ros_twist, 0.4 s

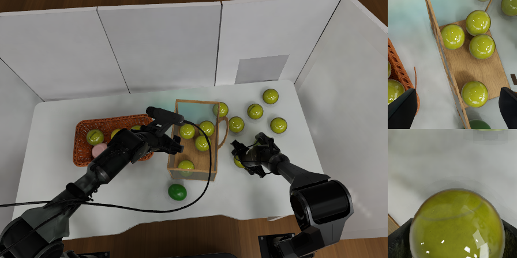R 316 -231 46, 26 15 -95, -74 -59 -30, 64. L 346 36 240, 41 -28 -87, -44 -89 8, 79. Camera 28 -35 956, 43 -2 -90, -8 -100 -1

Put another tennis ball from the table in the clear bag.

right_twist: {linear: {x: -0.137, y: 0.054, z: 0.244}, angular: {x: -0.14, y: -0.31, z: 0.75}}
right_gripper: {position: 0.050}
left_twist: {linear: {x: 0.044, y: 0.139, z: -0.040}, angular: {x: 0.04, y: 0.35, z: 0.78}}
left_gripper: {position: 0.080}
